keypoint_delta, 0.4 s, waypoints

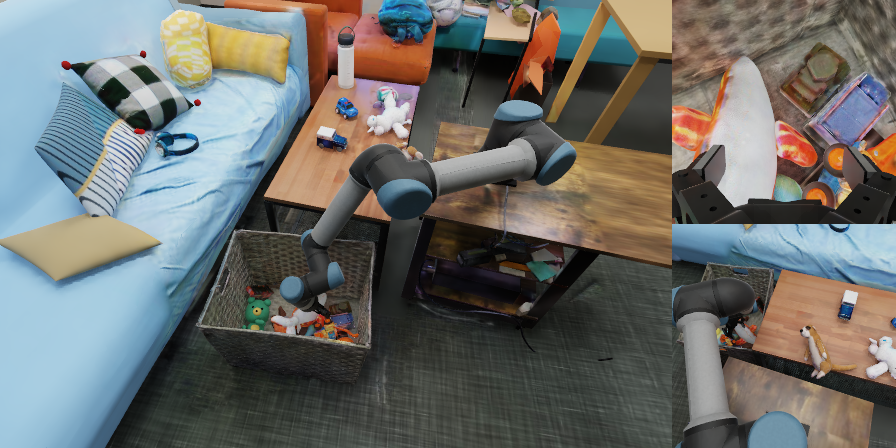R -69 1209 630, 22 94 27, 82 -3 -57, 85. Camera 880, 0 76 65, 100 0 0

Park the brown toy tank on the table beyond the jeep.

R575538506517465554536462568
